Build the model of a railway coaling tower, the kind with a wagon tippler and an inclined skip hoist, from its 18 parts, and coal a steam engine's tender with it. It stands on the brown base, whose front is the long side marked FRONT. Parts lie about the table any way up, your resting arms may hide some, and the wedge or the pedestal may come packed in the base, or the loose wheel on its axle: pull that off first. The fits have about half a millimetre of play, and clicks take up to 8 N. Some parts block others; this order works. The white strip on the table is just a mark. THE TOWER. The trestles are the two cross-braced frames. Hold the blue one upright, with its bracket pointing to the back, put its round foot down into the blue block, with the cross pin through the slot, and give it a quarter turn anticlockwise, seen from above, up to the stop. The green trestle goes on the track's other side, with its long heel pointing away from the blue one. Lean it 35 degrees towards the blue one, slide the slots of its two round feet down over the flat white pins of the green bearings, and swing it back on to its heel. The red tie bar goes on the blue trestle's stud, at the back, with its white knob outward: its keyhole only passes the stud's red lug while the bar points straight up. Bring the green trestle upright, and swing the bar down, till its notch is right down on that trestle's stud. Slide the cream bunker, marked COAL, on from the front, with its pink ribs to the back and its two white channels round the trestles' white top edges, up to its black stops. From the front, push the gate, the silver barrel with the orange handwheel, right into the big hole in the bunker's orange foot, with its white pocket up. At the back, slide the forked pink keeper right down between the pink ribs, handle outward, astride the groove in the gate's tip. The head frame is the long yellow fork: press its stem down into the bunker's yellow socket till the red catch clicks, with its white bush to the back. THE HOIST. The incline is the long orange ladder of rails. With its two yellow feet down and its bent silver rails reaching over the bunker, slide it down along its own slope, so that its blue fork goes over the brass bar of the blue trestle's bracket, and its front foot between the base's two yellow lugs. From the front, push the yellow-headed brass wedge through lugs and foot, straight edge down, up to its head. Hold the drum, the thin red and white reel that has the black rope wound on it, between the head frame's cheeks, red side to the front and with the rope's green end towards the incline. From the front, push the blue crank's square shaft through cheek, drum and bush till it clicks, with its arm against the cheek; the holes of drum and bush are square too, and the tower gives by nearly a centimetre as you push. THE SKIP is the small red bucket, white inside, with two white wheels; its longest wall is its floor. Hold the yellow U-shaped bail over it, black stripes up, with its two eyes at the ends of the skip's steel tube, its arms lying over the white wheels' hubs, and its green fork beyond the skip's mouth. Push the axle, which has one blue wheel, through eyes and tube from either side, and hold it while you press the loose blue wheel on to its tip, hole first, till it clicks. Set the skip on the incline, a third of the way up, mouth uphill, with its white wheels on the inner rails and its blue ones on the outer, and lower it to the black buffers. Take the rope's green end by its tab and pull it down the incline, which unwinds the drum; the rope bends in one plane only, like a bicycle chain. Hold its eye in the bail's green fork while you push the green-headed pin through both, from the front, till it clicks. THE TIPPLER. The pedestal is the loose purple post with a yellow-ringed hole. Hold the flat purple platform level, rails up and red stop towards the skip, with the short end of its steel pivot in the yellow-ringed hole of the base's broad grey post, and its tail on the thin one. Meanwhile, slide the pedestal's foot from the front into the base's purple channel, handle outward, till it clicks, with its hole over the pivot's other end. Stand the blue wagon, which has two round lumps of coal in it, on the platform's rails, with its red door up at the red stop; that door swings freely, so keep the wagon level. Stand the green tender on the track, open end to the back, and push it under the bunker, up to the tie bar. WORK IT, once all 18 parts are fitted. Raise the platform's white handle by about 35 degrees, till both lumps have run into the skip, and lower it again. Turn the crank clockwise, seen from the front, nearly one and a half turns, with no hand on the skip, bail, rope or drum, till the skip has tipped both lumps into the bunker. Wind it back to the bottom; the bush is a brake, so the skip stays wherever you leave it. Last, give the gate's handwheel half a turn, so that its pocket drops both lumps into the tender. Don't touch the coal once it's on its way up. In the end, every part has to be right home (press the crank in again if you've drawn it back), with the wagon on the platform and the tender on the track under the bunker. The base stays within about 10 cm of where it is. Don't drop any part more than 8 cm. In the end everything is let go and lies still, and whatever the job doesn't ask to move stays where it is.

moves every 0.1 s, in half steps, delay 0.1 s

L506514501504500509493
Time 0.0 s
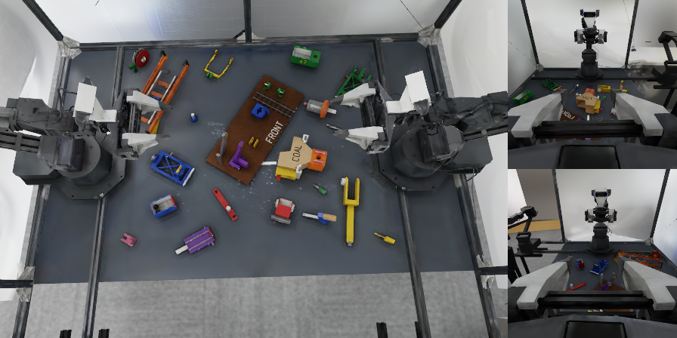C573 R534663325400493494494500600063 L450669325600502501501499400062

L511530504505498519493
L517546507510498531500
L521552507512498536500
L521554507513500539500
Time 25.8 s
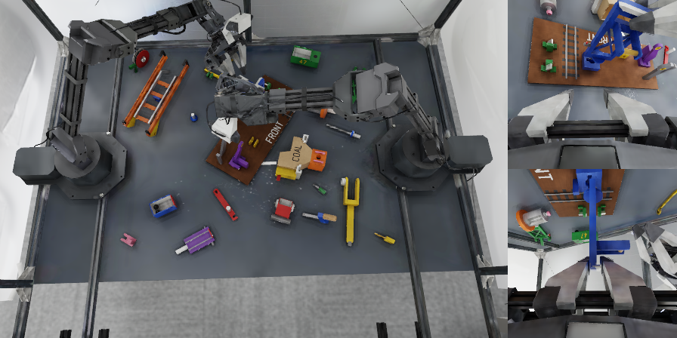C573 R497706371536570562415498552013 L483724387546564438448463423043

R511506501
R511506501
R508504502
R506502501
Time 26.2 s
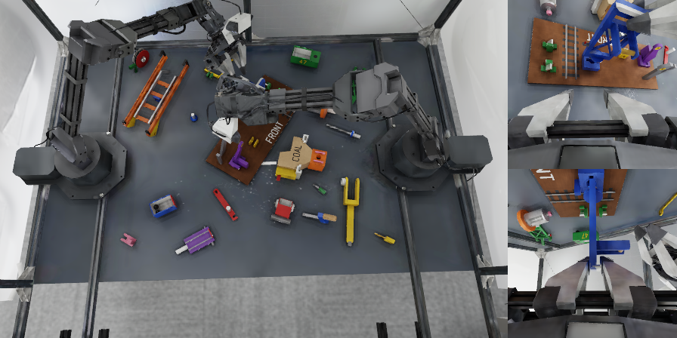C573 R498707371537570561415500553013 L483724387546564438448463423043

R504500500
hold
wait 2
R498506499499498502490
R497510501
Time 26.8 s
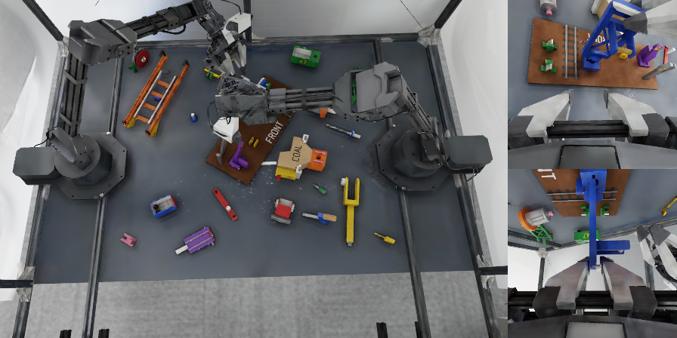C573 R499707372538570561415501553013 L483724387546564438448463423043

R497510501498498503490
R499506502
hold
hold
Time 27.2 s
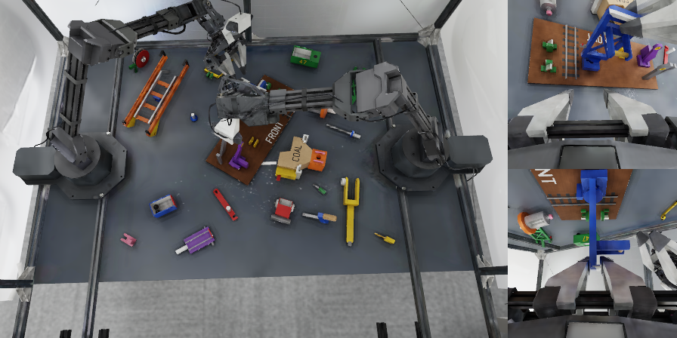C573 R499709371537570560414501552013 L483724387546564438448463423043

R499494502
R499496502
R497496501
R500496500
R500496500
R500496500
R500494500
R498494499
R500494500
R500496500
R499496502
hold
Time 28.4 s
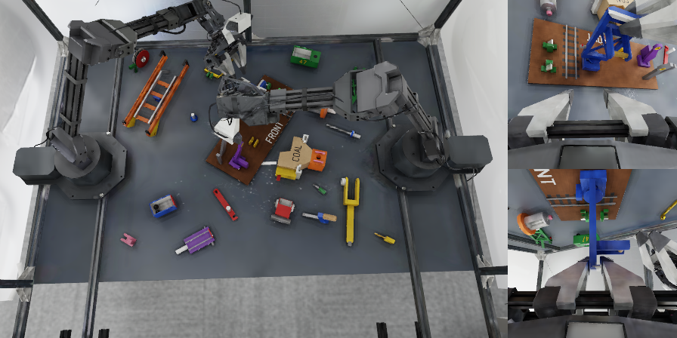C573 R498709372537571560415500552013 L483724387546564438448463423043

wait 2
R500502500
hold
R500504500
R500506500
R500508500
R501508498
R501512498
R501512498
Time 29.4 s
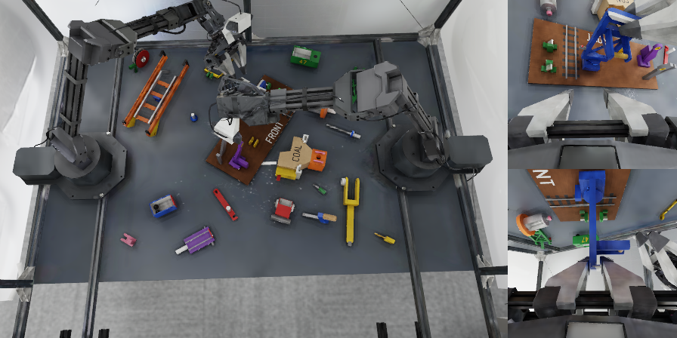C573 R498710372536571560415499552013 L483724387546564438448463423043

R501514498
R501518498
R501516498
R498516499
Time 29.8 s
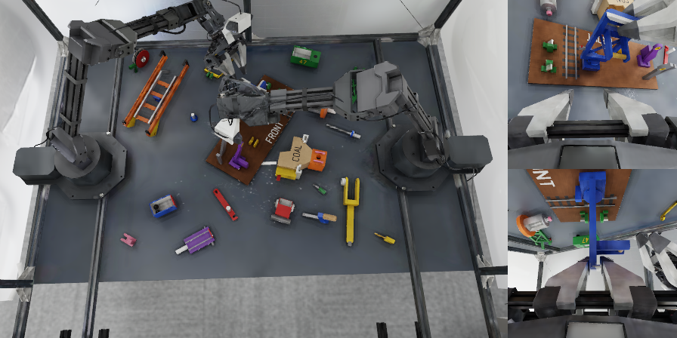C573 R499710372536571560415499552013 L483724387546564438448463423043

R498516499
R500518500
R499518497
R499518497
R499516497
R498516499
R498518499
R499516497
R498514499
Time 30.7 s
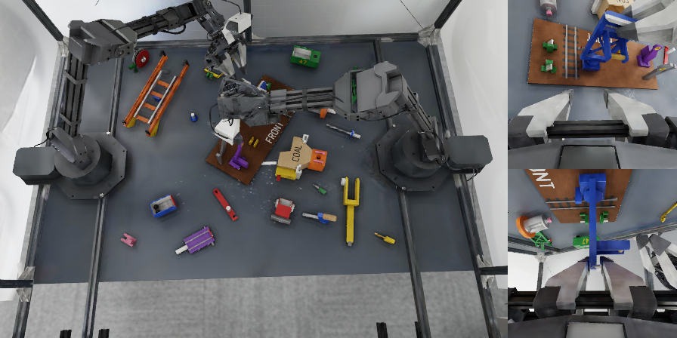C573 R499712372536571560415499552013 L483724387546564438448463423043

R500508500
R500504500
hold
hold
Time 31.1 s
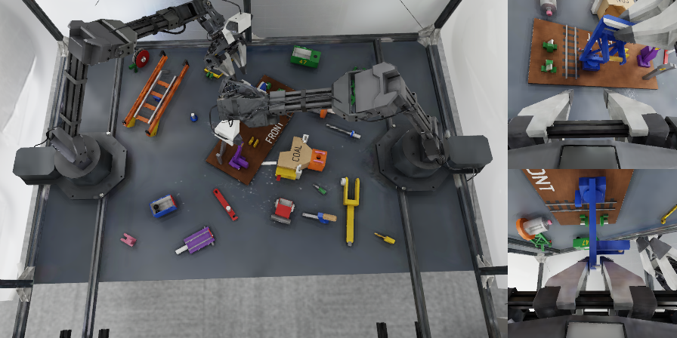C573 R498712372537571560415499552013 L483724387546564438448463423043

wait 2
R500502500501490498490
R500502500501482498490
R497502501500470500490
R499502502498462499490
R499502502498458499490
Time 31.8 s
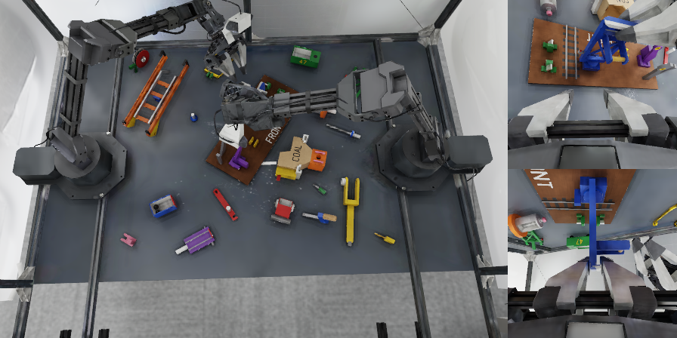C573 R498712372527570566408500538013 L483724387546564438448463423043

R497500501500458500490
R498502499500458500490
R497500501500456500490
R499500502500456500490
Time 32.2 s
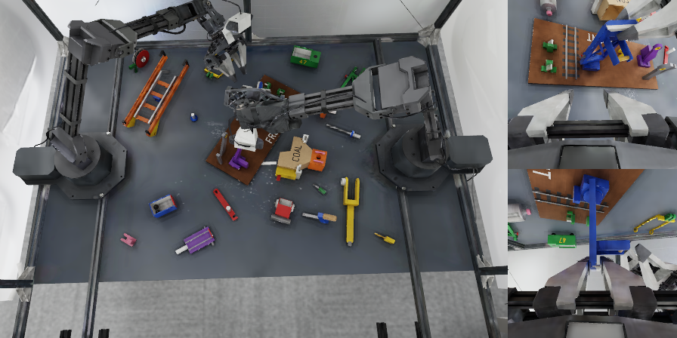C573 R497712372509570570401500513013 L483724387546564438448463423043

R497500501500458500490
R497502501500458500490
R498500499501456498490
R498502499500456500490
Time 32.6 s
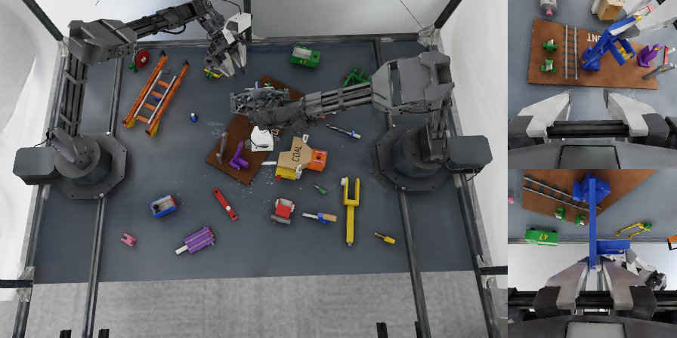C573 R497712372491570570401500486013 L483724387546564438448463423043

R499502502500458500490
R499502502500458500490
R499500502500458500490
R500502500500458500490
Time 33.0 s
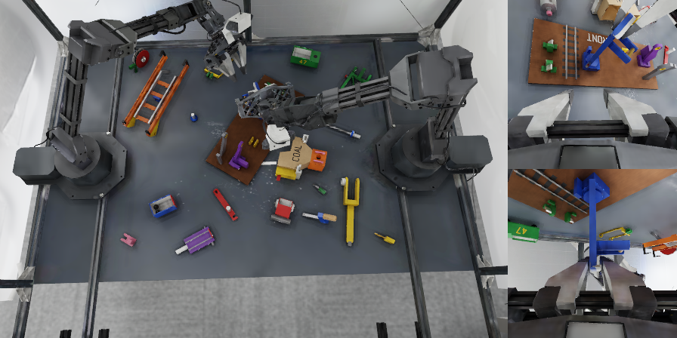C573 R496712371473570565408501461013 L483724387546564438448463423043

R498502499500458500490
R500502500501458498490
R497500501502458501490
R500504500502456501490
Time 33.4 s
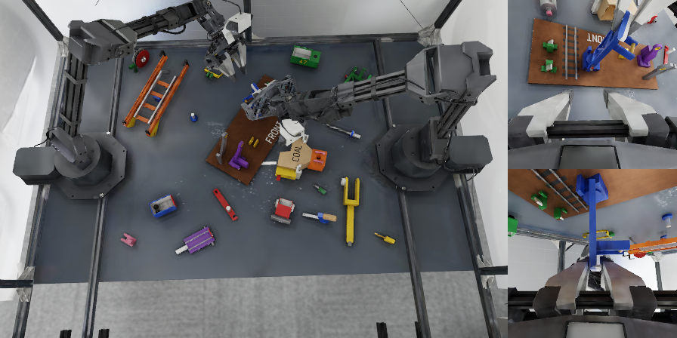C573 R496712371457570556421501438013 L483724387546564438448463423043

R500502500500456500490
R498502499500458500490
R500504500500460500490
R500504500500464500490
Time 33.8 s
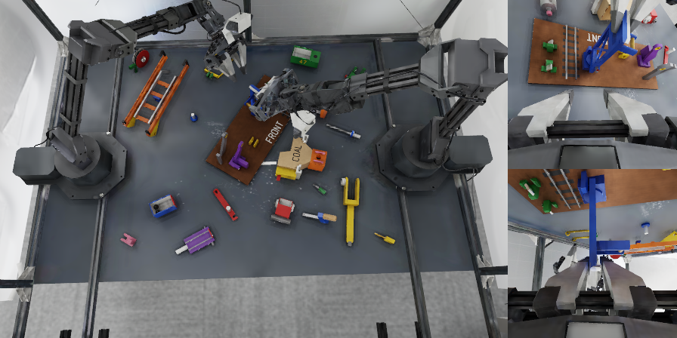C573 R495712370443570543441501419013 L483724387546564438448463423043

R500502500500470500490
R502504501500484500490
R503504502
R500502500
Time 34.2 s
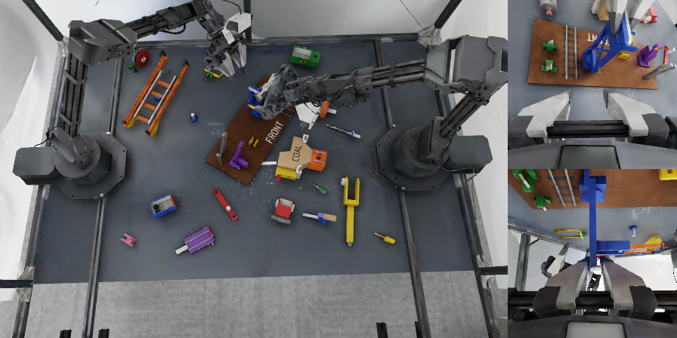C573 R495712370438570536450500413013 L483724387546564438448463423043

hold
hold
hold
hold
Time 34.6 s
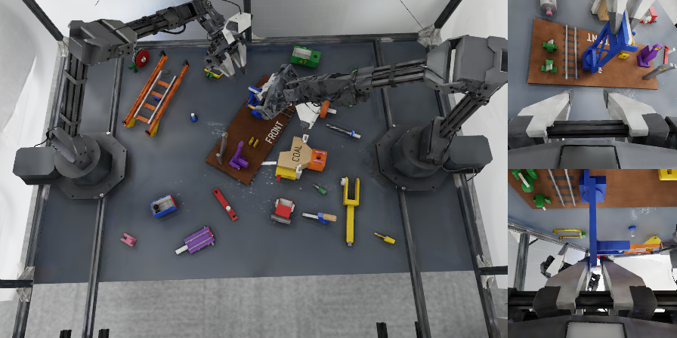C573 R495712370438570535451500413013 L483724387546564438448463423043

R502502501501500498490
R499500502499504497490
hold
hold
hold
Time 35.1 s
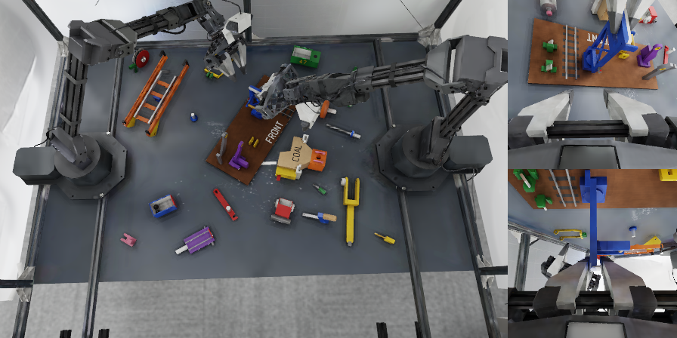C573 R495712370439571535450500413013 L483724387546564438448463423043

hold
hold
R499500502499502502527
R500500500499502502527
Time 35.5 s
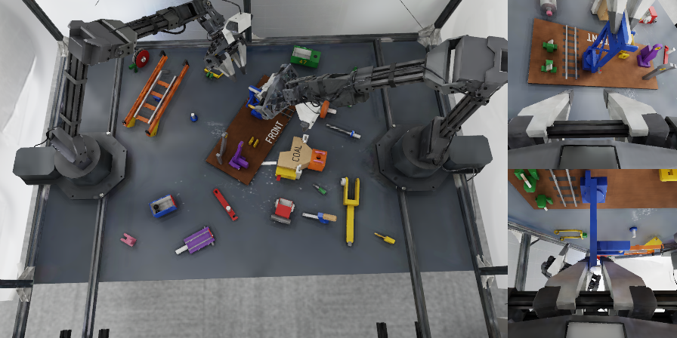C573 R495712370439571536450501413016 L483724387546564438448463423043

R497498501499502502521
hold
hold
hold
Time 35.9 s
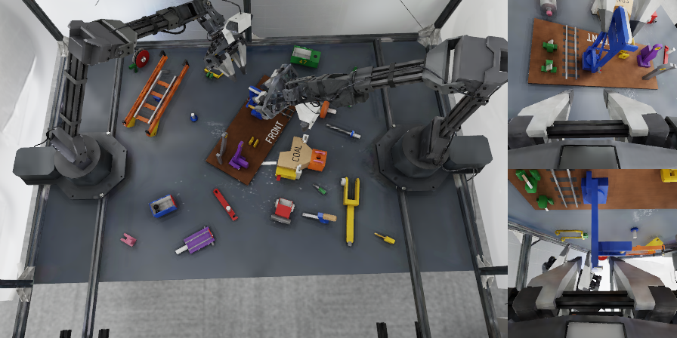C573 R495713371440571536449501414039 L483724387546564438448463423043

hold
hold
hold
hold
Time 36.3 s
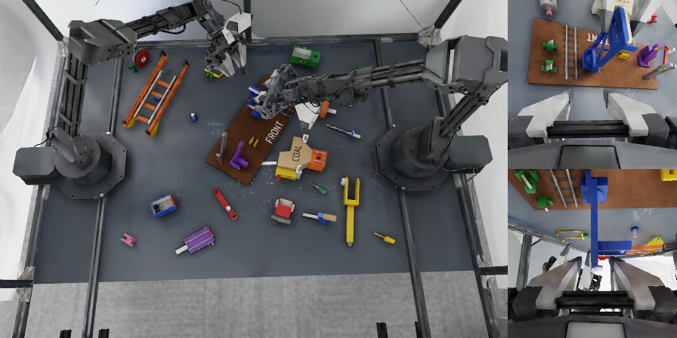C573 R495713371440571536449501414039 L483724387546564438448463423043

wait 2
R516482493
R530464483
R541434488498504499486
R544416495497508498486
R551446519489522496492
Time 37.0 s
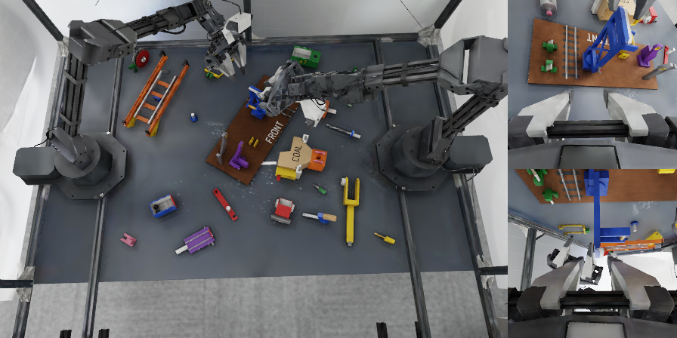C573 R500704370441572538447501415026 L483724387546564438448463423043

R555478540483534497500
R564508554482540495500
R567516560482542495500
R571526553483540493500
